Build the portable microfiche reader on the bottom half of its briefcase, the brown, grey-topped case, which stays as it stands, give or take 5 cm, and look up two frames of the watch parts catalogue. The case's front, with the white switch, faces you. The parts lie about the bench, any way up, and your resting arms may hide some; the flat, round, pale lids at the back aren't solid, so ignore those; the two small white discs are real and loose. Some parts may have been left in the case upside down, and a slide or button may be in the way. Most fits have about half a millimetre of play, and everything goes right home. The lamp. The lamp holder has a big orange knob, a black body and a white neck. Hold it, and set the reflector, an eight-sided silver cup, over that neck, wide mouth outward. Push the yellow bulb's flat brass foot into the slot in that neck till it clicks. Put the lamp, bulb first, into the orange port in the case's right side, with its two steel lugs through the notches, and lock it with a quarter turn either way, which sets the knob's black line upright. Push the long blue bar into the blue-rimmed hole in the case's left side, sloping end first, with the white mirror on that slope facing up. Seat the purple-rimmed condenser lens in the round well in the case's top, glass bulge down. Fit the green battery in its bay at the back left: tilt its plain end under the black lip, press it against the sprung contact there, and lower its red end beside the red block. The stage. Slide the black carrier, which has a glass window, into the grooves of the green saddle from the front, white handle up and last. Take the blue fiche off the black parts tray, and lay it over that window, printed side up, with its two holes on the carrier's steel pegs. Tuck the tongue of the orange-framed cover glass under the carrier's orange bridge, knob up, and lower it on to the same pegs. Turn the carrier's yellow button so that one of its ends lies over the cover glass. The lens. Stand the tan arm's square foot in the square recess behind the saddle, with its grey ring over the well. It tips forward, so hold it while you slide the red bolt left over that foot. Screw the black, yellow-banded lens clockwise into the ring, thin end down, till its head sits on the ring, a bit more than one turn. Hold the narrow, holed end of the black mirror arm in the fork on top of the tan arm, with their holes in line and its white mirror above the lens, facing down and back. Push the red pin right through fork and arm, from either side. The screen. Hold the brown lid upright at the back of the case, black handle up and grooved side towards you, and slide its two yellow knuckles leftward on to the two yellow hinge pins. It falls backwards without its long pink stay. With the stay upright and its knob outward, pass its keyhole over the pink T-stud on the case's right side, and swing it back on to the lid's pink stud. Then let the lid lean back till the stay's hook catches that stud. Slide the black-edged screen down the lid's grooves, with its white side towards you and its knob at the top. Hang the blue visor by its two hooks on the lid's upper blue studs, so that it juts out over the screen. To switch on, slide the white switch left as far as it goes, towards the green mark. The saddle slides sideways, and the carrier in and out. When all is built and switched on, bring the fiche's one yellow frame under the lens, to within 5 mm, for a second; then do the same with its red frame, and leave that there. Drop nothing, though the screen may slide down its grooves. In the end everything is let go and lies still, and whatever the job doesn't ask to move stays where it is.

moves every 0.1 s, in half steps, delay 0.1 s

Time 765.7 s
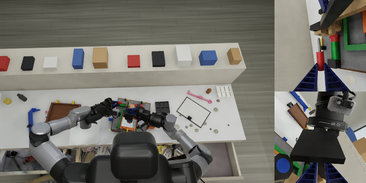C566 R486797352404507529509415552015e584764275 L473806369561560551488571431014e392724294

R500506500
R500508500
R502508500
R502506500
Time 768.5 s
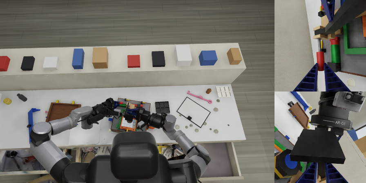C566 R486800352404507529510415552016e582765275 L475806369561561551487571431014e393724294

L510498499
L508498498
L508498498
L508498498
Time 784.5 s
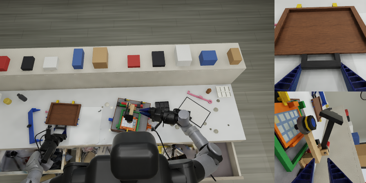C566 R508801351405526519479406527026e595755276 L368836333506554584600499493076e383746234

R539504512525484475500
R539506512525486475500
R539506512525484475500
R539506510523482475500
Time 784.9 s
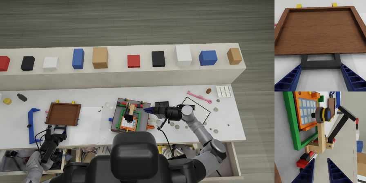C566 R516802353409540514460408506026e598749280 L368836333506554584600499493076e383746234

R541504512523484475500
R541506512525484475500
R539506510525482477500
R539504510523480477500
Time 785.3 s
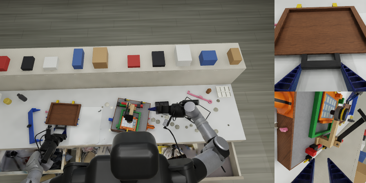C566 R525804355416553512445418484026e601744283 L368836333506554584600499493076e383746234

R541506512523482475524
R541504512523482475524
R539504510521480477514
R539504512521478477500
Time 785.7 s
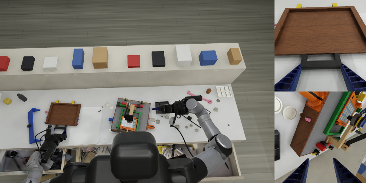C566 R533805357425566510436433462048e602740285 L368836333506554584600499493076e383746234

R541506512523480477500
R541504512523480477500
R541504510521478475500
R539502512521478475500
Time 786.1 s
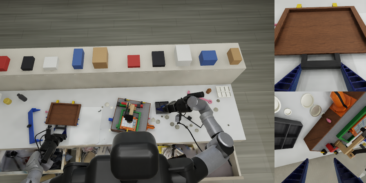C566 R542807359436576511434452442049e603736286 L368836333506554584600499493076e383746234

R539504512519478477500e502494504
R539504510519478477500e500496502
R535502512519480481500
R530502510515482483500
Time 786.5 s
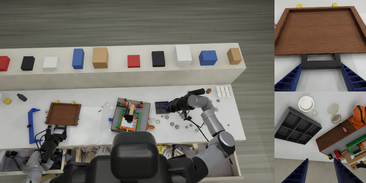C566 R550808361448584513438473426049e604734287 L368836333506554584600499493076e383746234

R526502509511486485500
R514500505506492492500
R512500503504494494500
R514500503506492492500
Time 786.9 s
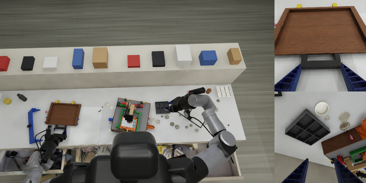C566 R554808362454587515444484419049e604733288 L368836333506554584600499493076e383746234

R516500505506492492500
R514500505506492492500
R514502505507492490500
R514502505506492492500
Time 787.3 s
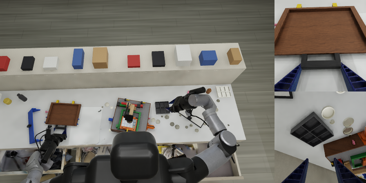C566 R557809363458589516448491415049e605732288 L368836333506554584600499493076e383746234

R506498504504496496500
R504498502
hold
hold
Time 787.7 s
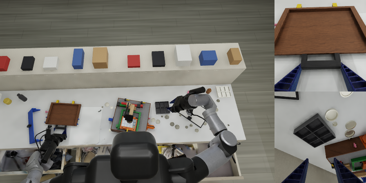C566 R558809363460590517450494414049e605731288 L368836333506554584600499493076e383746234

R520502507509490488500
R539504512515478479500
R541504512515474477500
R541504512515476477500
